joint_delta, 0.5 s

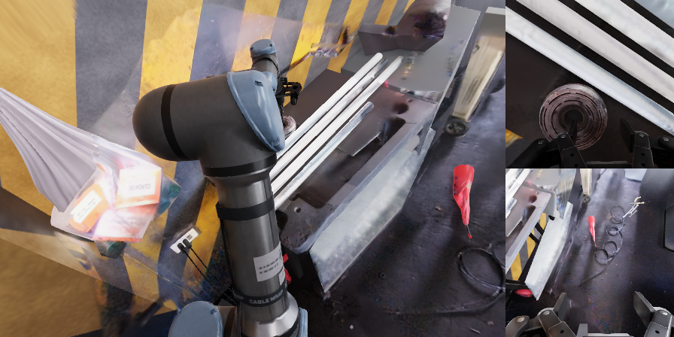R joints -72 -54 -113 -77 81 15, 376 -311 396, 46 -2 -89, 1 -100 3, 88. L joints -64 -125 -81 -64 90 98, 683 439 57, -1 0 -100, -95 -30 1, 61. Camera 72 8 736, 44 48 -76, 49 -84 -24

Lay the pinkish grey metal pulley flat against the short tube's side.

R500500500500500500501 L500494498508500500501
